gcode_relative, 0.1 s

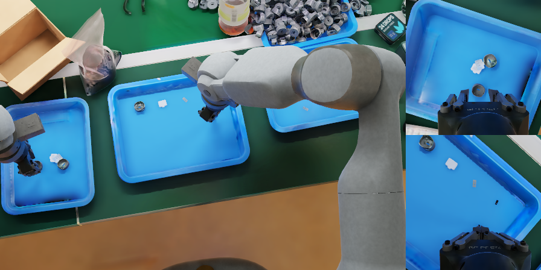R 502 -66 16, 7 2 -100, 68 -73 3, 2. L 426 389 26, 0 -1 -100, -95 -32 0, 40. Camera 90 12 1250, 28 -3 -96, -12 -99 0

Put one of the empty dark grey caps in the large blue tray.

T1 G91 G1 X0.0 Y0.0 Z0.0 A0.0 B0.0 C0.0 S0.0
T2 G91 G1 X0.2 Y-0.9 Z-2.4 A0.0 B0.0 C0.0 S39.1
